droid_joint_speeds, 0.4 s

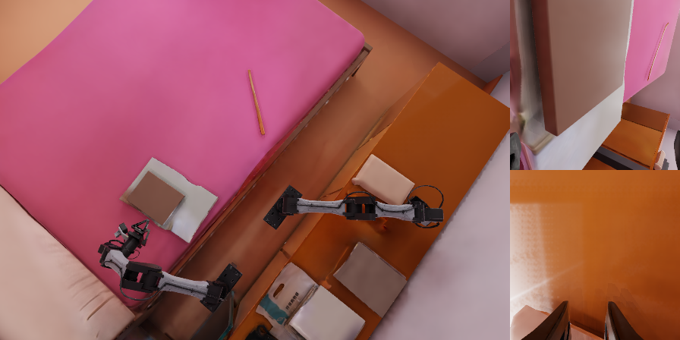R joints -146 161 147 -50 -22 42, -477 -631 354, -12 -53 -84, 1 85 -53, 25. L joints 20 156 117 -68 56 19, 461 250 319, 13 -84 -53, 10 -53 85, 98. Camera 56 -87 1728, 12 -15 -98, -79 -62 0

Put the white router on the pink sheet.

[0.03, -0.01, 0.03, -0.07, 0.06, -0.08, 0.74, 0.00, 0.00, 0.00, 0.00, 0.00, 0.00, 0.00]
